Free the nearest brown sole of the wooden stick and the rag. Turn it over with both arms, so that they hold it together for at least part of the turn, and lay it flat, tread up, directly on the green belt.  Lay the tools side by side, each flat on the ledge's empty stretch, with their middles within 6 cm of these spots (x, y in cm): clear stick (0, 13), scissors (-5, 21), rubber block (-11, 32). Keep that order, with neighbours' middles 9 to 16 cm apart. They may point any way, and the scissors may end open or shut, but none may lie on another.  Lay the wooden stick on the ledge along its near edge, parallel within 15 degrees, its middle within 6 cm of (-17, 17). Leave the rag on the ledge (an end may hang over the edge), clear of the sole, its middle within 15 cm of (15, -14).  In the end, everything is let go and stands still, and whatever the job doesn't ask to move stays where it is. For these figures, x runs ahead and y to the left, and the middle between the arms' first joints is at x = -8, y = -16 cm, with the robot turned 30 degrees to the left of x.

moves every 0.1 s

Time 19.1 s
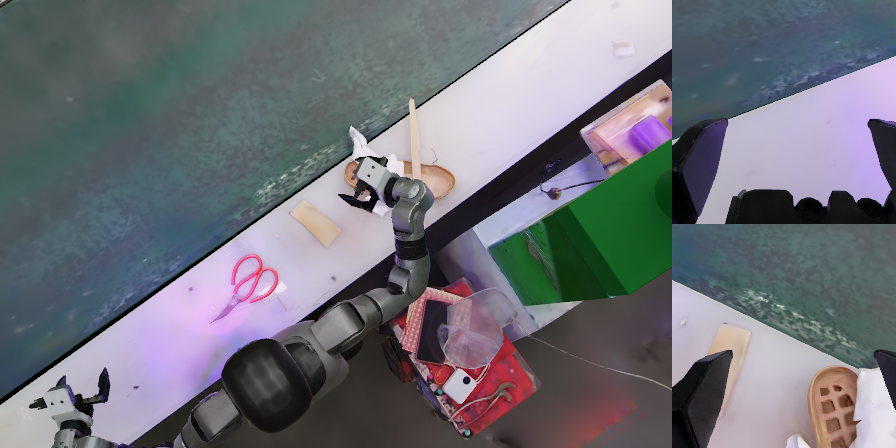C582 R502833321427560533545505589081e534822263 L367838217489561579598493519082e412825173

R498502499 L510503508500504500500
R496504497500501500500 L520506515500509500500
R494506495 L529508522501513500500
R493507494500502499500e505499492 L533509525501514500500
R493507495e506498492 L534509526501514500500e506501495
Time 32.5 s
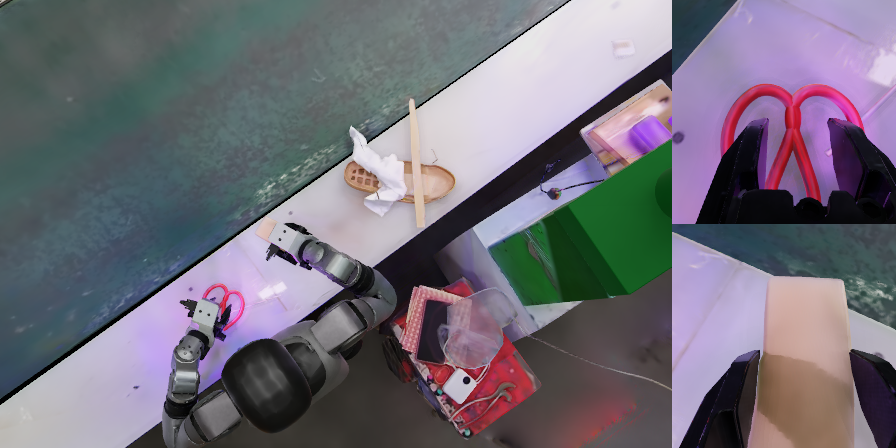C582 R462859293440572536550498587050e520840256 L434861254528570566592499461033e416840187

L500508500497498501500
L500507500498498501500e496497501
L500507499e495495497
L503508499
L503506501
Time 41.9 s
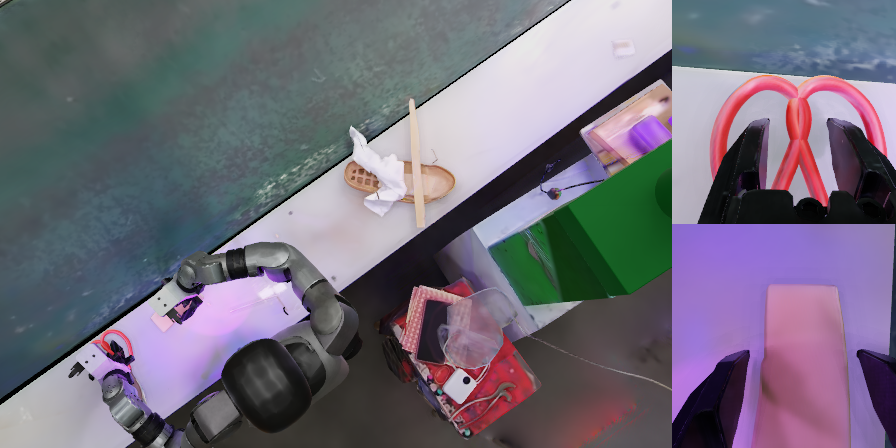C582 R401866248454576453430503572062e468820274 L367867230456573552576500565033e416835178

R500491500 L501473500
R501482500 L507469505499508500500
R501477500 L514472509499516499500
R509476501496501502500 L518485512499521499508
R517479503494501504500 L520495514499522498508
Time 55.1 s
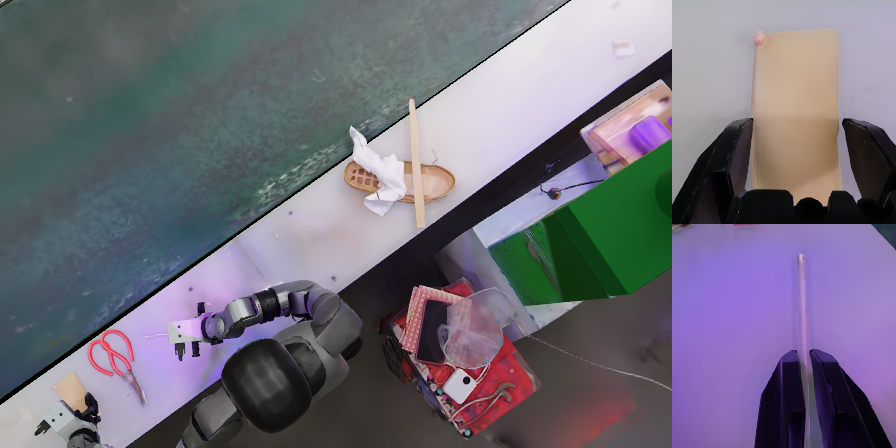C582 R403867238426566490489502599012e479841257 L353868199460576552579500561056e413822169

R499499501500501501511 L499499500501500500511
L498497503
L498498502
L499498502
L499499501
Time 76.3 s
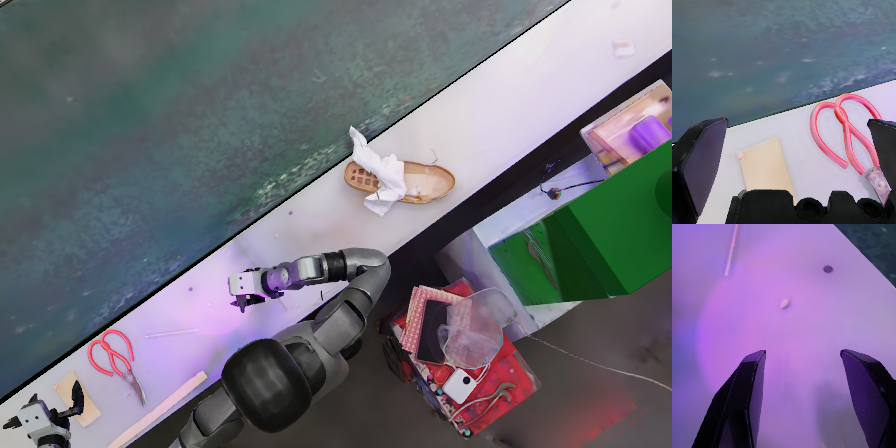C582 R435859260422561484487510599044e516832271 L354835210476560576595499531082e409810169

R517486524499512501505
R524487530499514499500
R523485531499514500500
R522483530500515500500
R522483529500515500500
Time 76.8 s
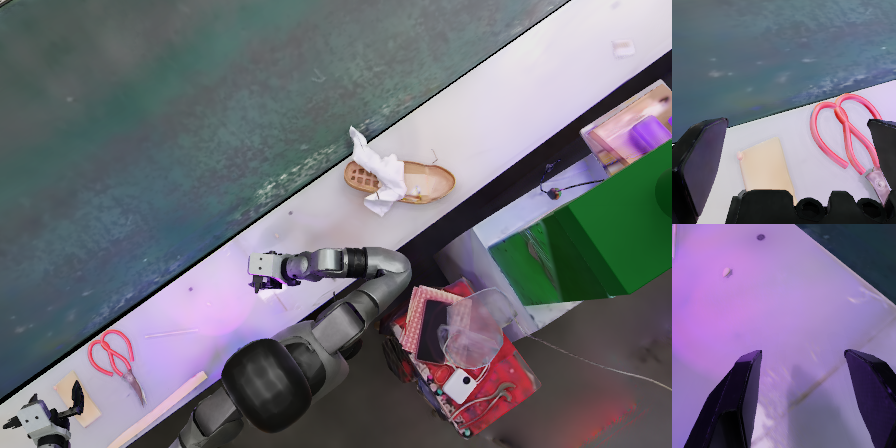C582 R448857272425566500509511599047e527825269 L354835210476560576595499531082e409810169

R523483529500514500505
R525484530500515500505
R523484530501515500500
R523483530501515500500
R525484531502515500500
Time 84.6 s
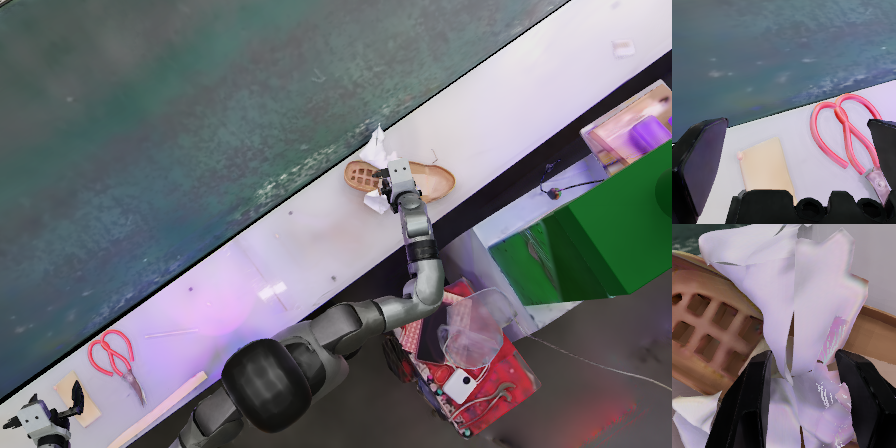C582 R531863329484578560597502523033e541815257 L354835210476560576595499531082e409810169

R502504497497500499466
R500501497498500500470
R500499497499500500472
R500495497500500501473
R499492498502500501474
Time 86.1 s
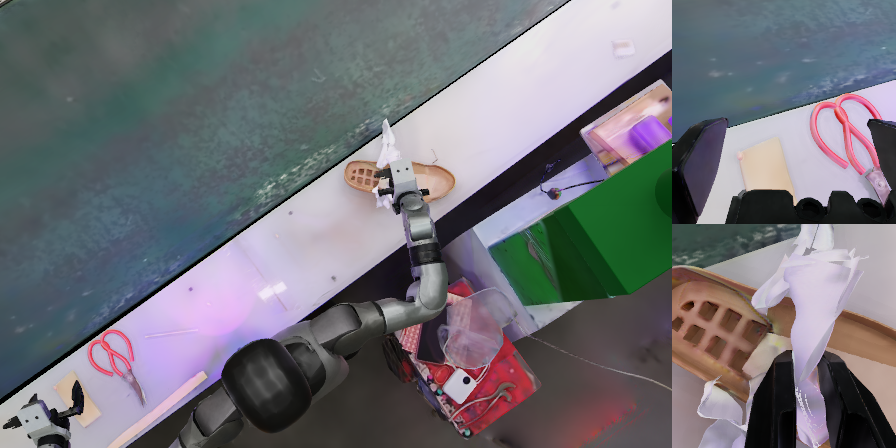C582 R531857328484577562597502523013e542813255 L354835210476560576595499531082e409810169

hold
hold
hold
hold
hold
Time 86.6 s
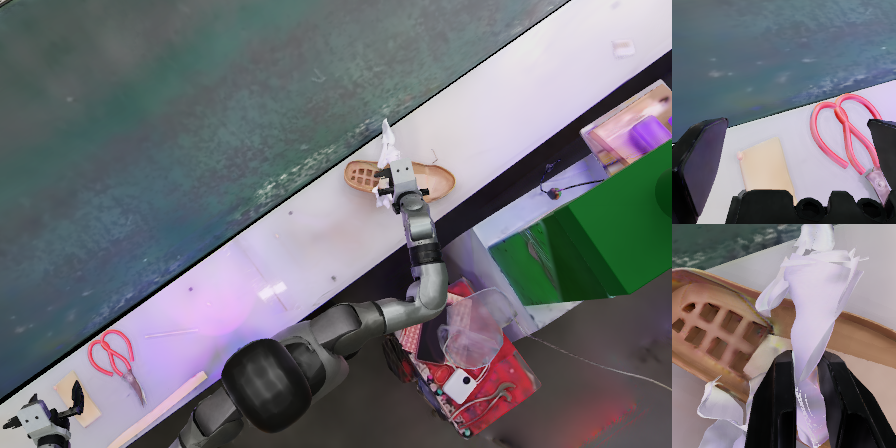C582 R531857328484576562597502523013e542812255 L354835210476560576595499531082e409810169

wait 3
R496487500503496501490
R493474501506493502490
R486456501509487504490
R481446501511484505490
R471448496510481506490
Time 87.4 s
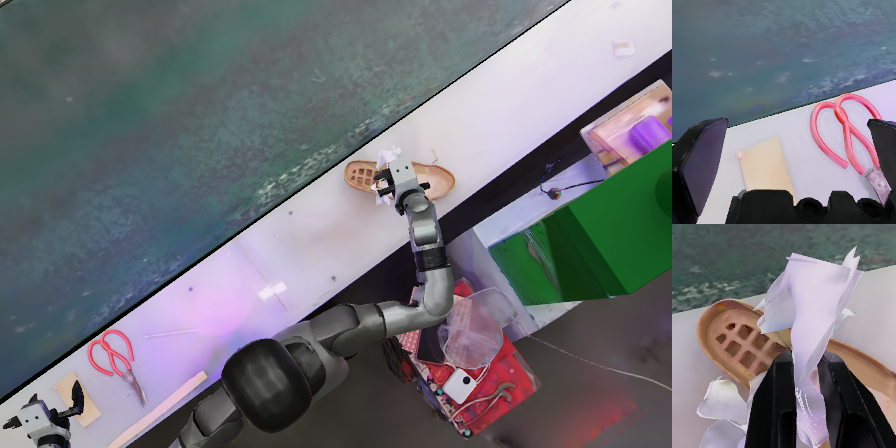C582 R526842328471569567593502538013e544807253 L354835210476560576595499531082e409810169

R463455490509480506490
R459472485504482504490
R460485482501484502490
R462494480499486501490
R463496481499486501490
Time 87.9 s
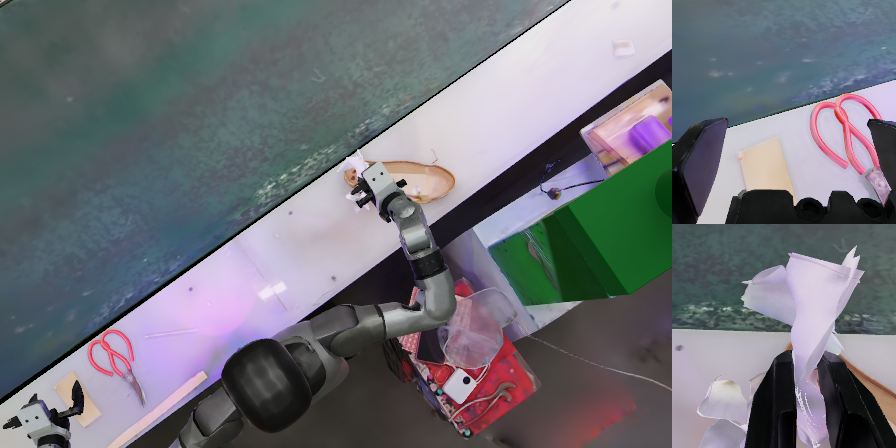C582 R508831322451563560579503561013e545805252 L354835210476560576595499531082e409810169

R462498482499487501490
R462498483499487502490
R461499483498486501490
R461500484498487501490
R461500485499487501490
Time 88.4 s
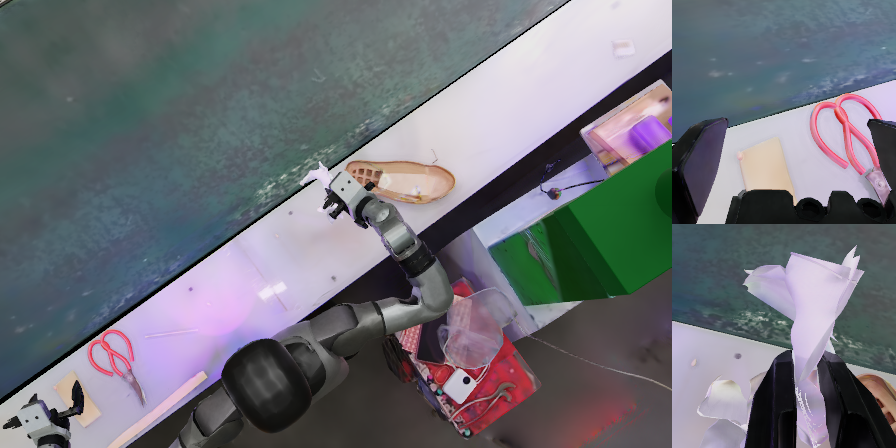C582 R490828315438561549564504577013e543804256 L354835210476560576595499531082e409810169

R462500485499487502490
R462500485499487501490
R462500486499487502490
R462502483499487502490
R464504481499487502490
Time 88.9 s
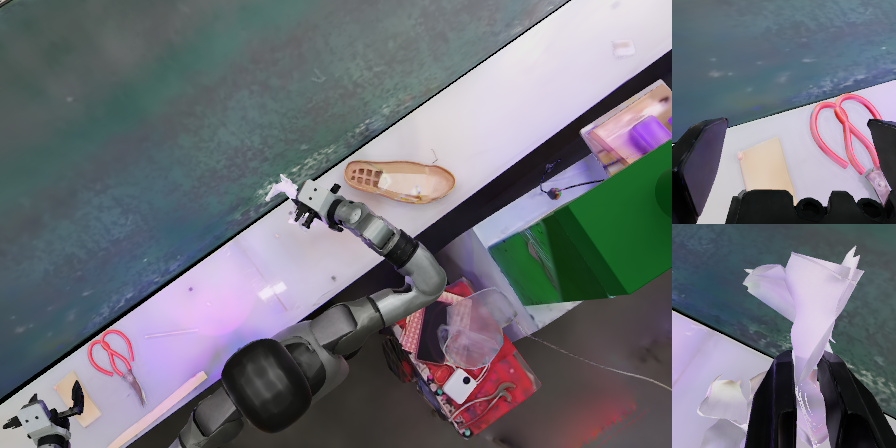C582 R472826309427559535546503589013e540802263 L354835210476560576595499531082e409810169

R464506480499486502490
R466508478499486502490e491490513
R468511475499487502490e491491512
R470512473499487503490
R472515471499487503490
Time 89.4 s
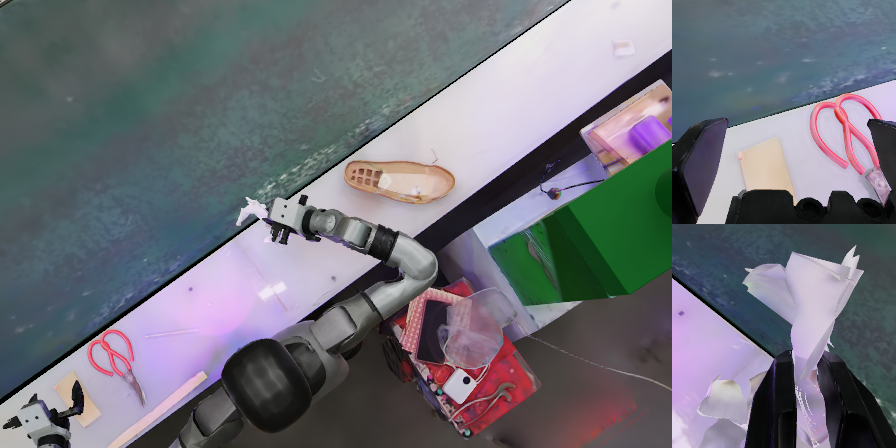C582 R456828298418554519524503597013e535800269 L354835210476560576595499531082e409810169

R477520469499488502490
R480523469499488500490
R486528469499490498490
R492533471500492496490
R496536471500493494490
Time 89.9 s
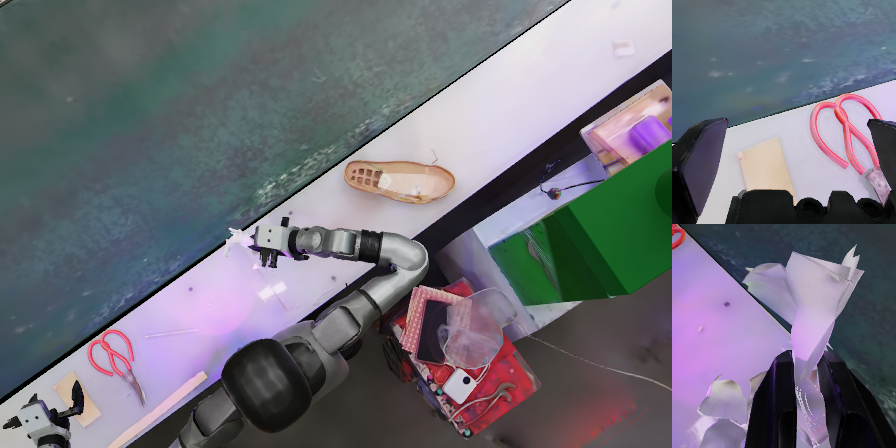C582 R448837284416554505509505599013e532807273 L354835210476560576595499531082e409810169

R500535475501495493490
R505534479501497492490
R508531483501498492490
R507525486501499494490
R505519490501499495490
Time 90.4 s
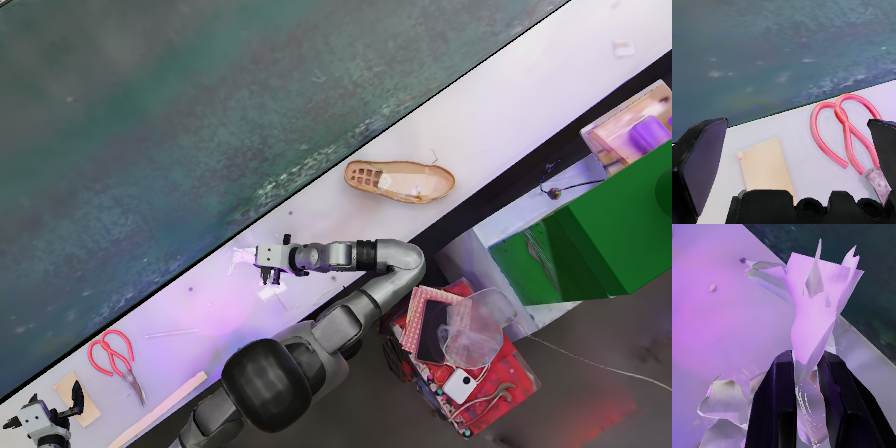C582 R450850277421562503507504600013e532813272 L354835210476560576595499531082e409810169

R503515491501499496490
R503514492501499497490
R503512492500498497490
R502510493
R502509493500499498490
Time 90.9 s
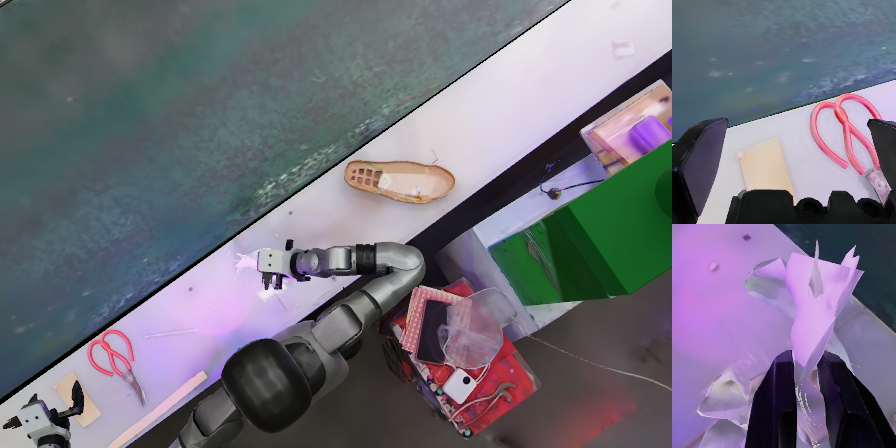C582 R451854275424564503507503600013e532815271 L354835210476560576595499531082e409810169

R502510494
R502510493500499497490
R501508493
R501506495
R500503496
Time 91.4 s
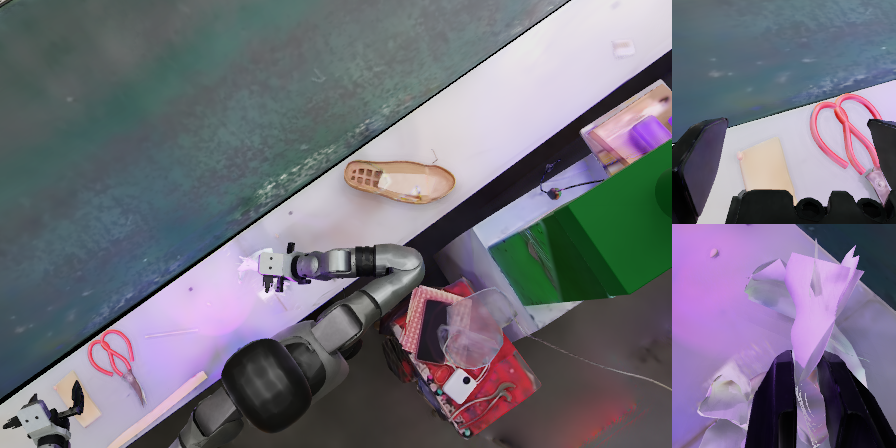C582 R452857274425566503507503600013e532816270 L354835210476560576595499531082e409810169

R500502496
R500502496
R500502496
R500502497
R499501498
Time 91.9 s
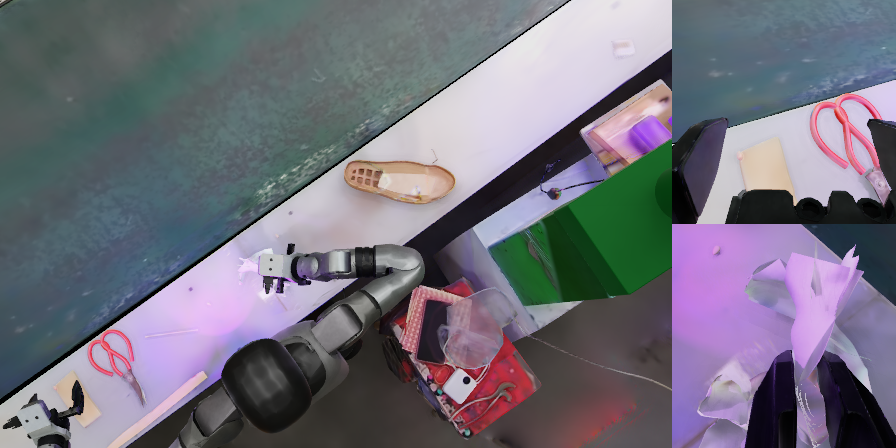C582 R452857273425567503506503600013e532816270 L354835210476560576595499531082e409810169

hold
hold
hold
hold
R500500500500500500540 L502500504501501504500
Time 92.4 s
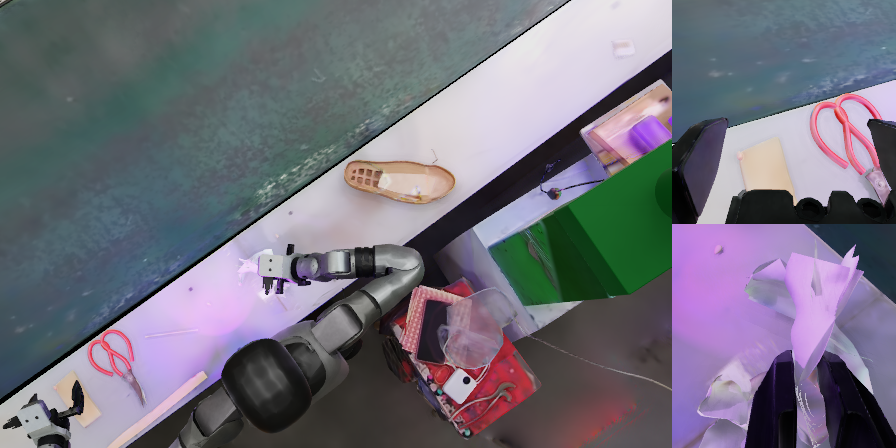C582 R452858273426567502506503600017e532816270 L355835210476560576595499530082e409811169

R500500500500500500540 L504500509501503508500
R502491502500498504540 L507499515501506515500
R504482503500496508524 L509498519500507519500
R508471509501494513510 L510497520500508520500
R510463514501492517500 L510495520501508520500
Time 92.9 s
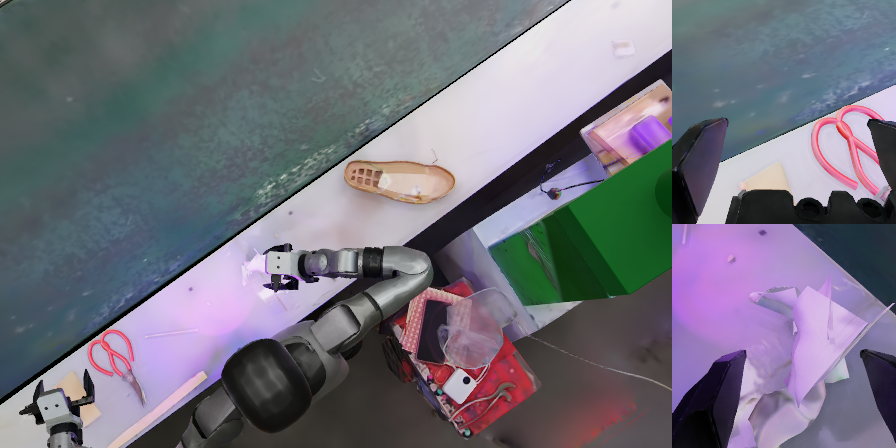C582 R455853273421561497501506600065e536810268 L358835217471553580596519522082e413815166

R507467514502493514500 L507496514501506515500
R511476521503495508500 L507498512500505513500
R520488525502496501500 L507499512499505513500
R528495530501498498500 L509500513500505514500
R528494531500500497500 L509499513500505514500
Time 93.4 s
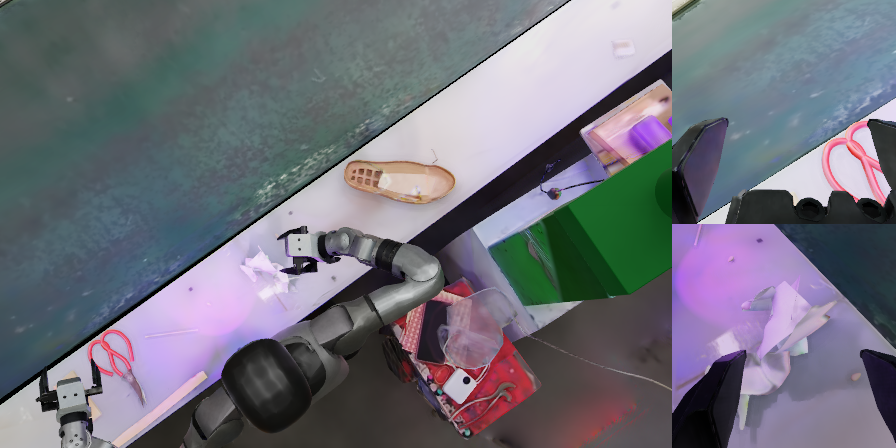C582 R465847281419557491494506600065e539799264 L361834223467545583591539515082e415819165

R530495531501501496500 L510499514500505514500
R530497531501501495500 L510498514500505515500
R531497531501503495494 L510498514500505515500
R533498530501504494494 L510498514500505514500
R535499528501505494500 L511498514500505514500
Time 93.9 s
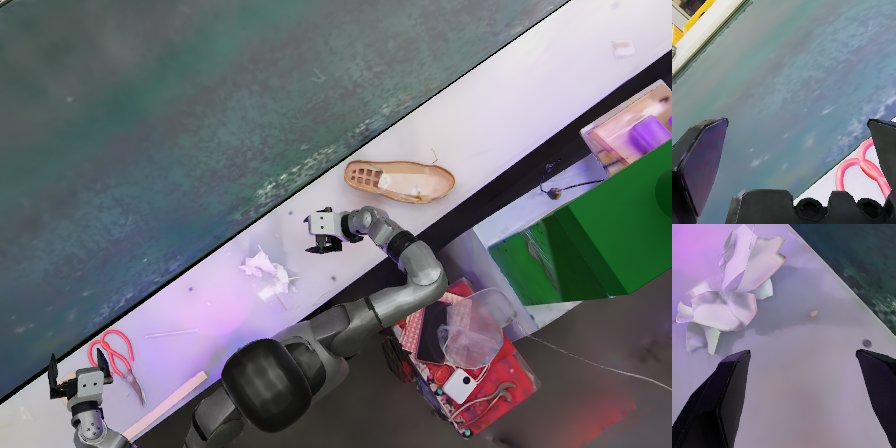C582 R479848291424565492496508600060e540795263 L364833229464537585581558509082e417822165

R535498529502506494500 L511497514500504514500
R537499528502507493500 L512496514500504515500
R538500526502507493500 L512496514501504515500
R538500525501508493495 L513497514501505514500
R540500525501509492495 L513496514500505514500
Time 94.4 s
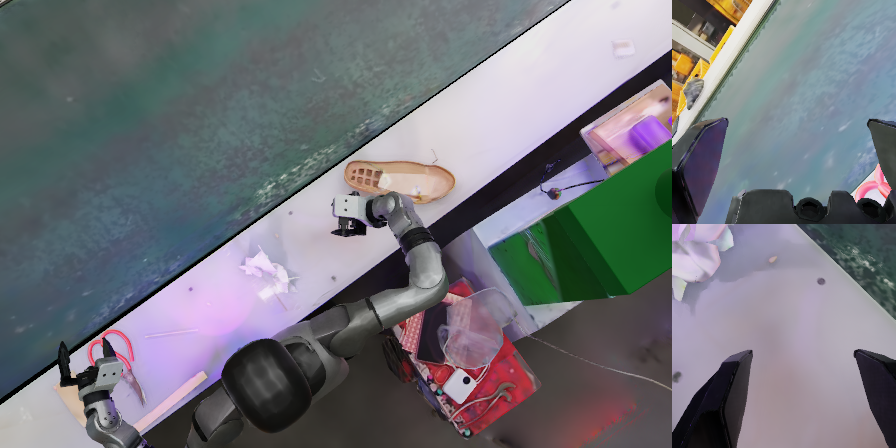C582 R494849301430572499506508599057e540795262 L368831235462528588567574505082e419824165

R540500524501509491500 L513495515500504514500
R541499523501509490500 L513495515501504515500
R542499522501508489500 L514495515501504515500
R543500520501509489500 L514495514501504515500
R543500518500509488500 L514494514501504514500
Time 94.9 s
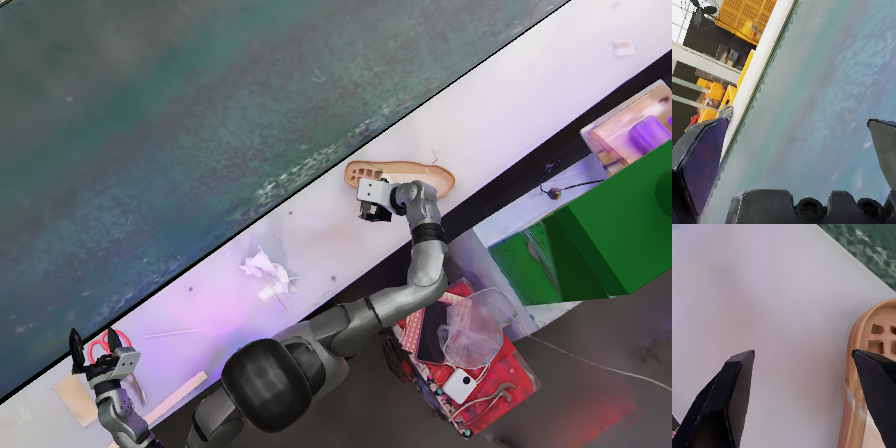C582 R511849310441581506519506598056e539795263 L373828241461519590550587503082e419825166

R540500515500508488500 L513495513501503512500
R535499513500507489500 L512495511501503510500
R530500510499506491500 L510497509501502509500
R524499507499505493500 L508498506501501507500
R522500505499505493495 L507498506501501505500
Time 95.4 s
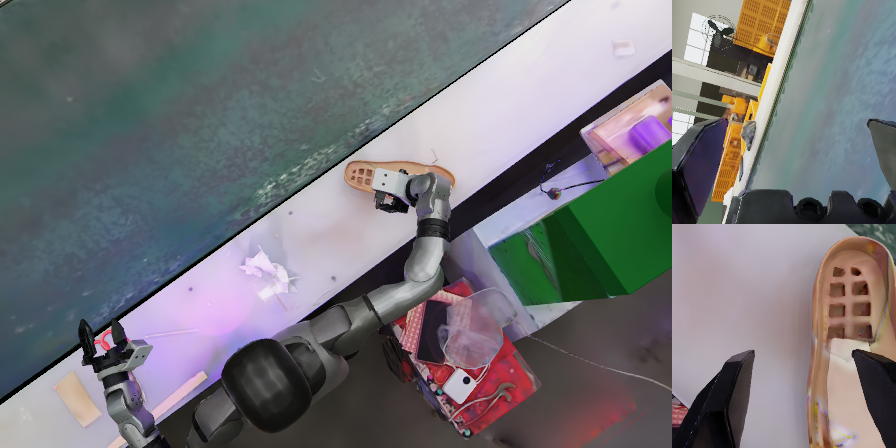C582 R522849314451587510526504597055e538796265 L376826245462513592537593502082e419826167

R520501503499505493495 L506498505501501504500
R516498505500504495500 L505498504501501504500
R515498505500503495500 L505499504500501503500
R515498505501503495500 L506499504501501503500
R516499503500504495500 L505499504501501503500e502506503
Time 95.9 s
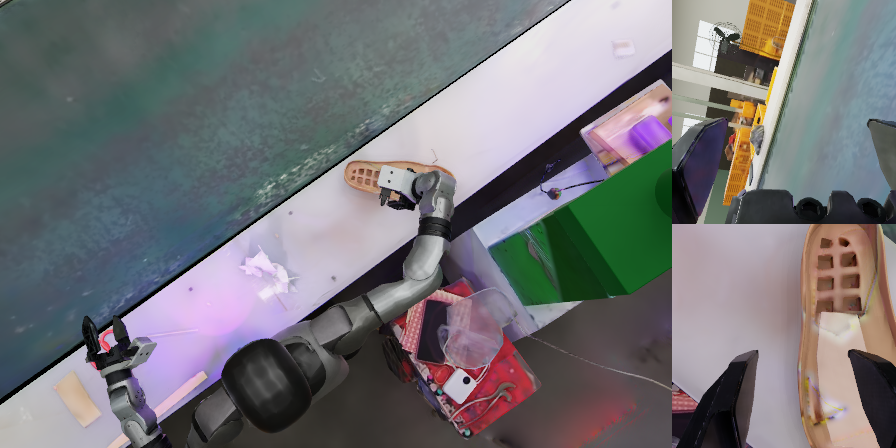C582 R526850316457589511529503596051e537796266 L378825246462510592532595502082e419827167

R515499503500504496500 L505498504501501503500
R511498503500503497500 L505499503
R509499501500502498500 L504501502
R507499500 L503501501
R505498502 L502501501
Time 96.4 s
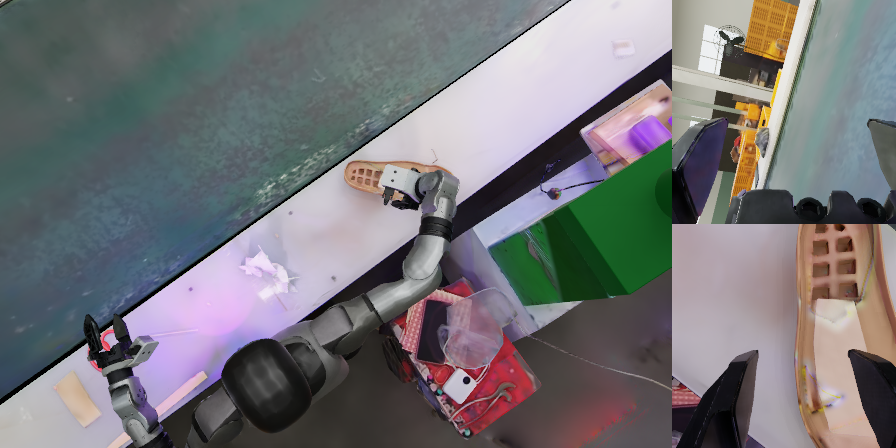C582 R528850316458590511530503595051e537797267 L378825247463509592529596502082e419828168

R505497502 L502501501
R505498502 L502501501
R504498501
R502498501
hold
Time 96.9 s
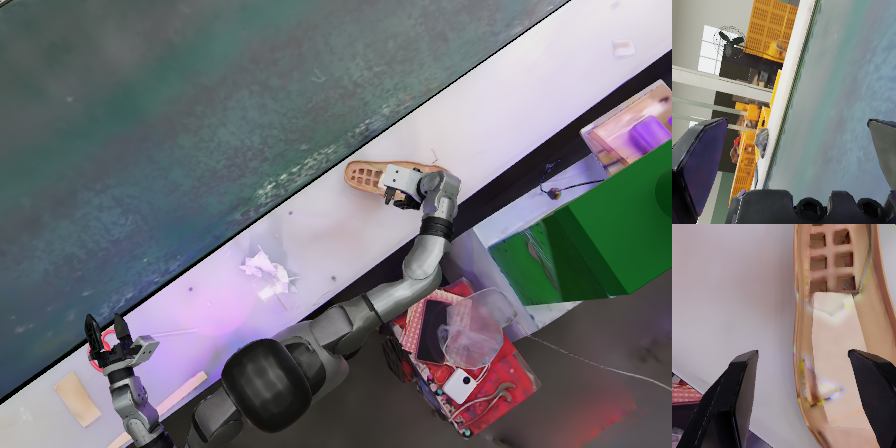C582 R530850316460591511532502595051e537797267 L379825247463509592530596503082e420828168

R500498501
hold
hold
hold
hold
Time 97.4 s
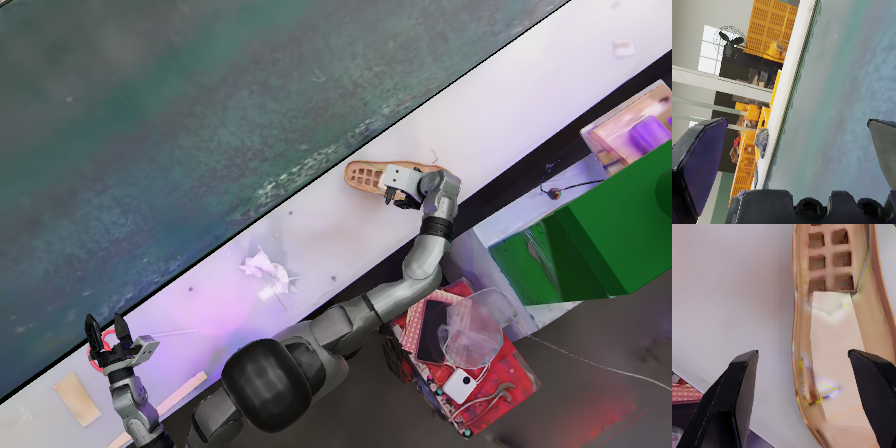C582 R530850316460591512531502595051e537797267 L379825247463509592530595503082e420828168

R499509500500501500488
R498519500500501500488
R499526498499501499483
R502527496498501498488
R503523496499500498494
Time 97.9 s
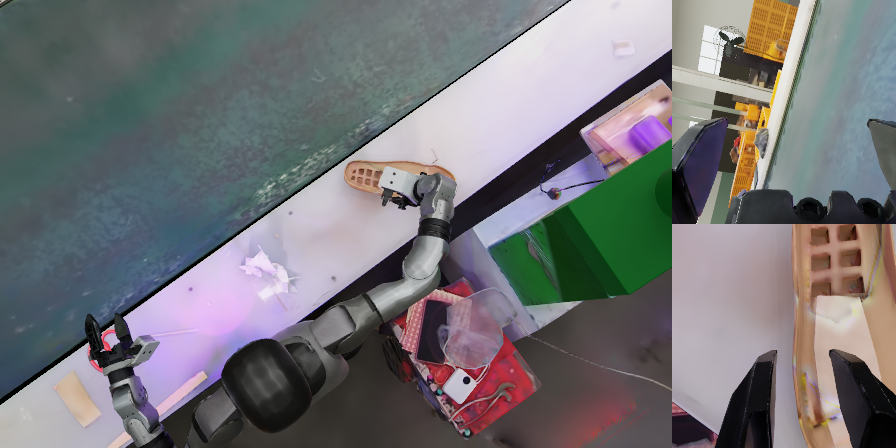C582 R528857316458590513533502594029e537801267 L379825247463509592530595503082e420828168

R503519497
R502514497
R502511498
R501510498
R501511498
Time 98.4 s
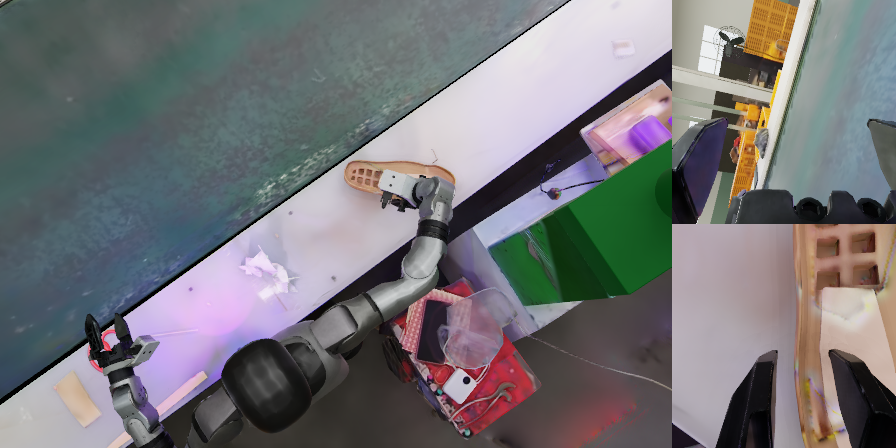C582 R529862316459590513533501594029e537805267 L379825247463509592530595503082e420828168

R501511498
R501511498
R502508498
R502506497
R501504498
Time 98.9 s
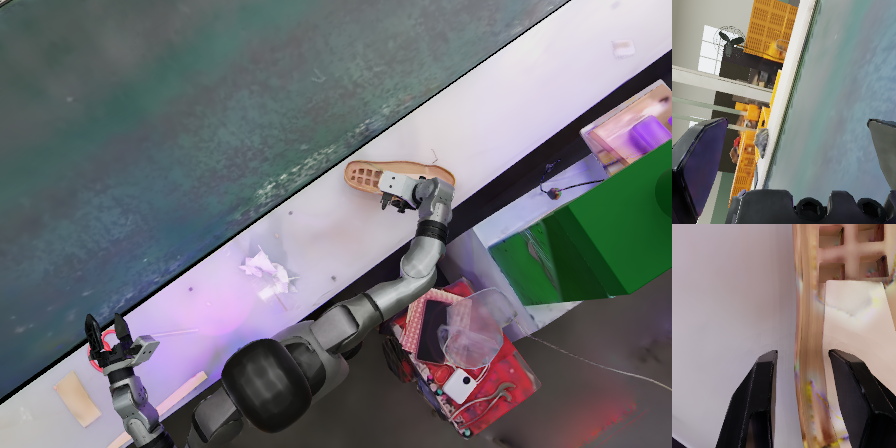C582 R529864316459590513533501594029e536807268 L379825247463509592530595503082e420828168

R500503498499500499471
R500503498499500499471
R500502497498500499486
hold
hold
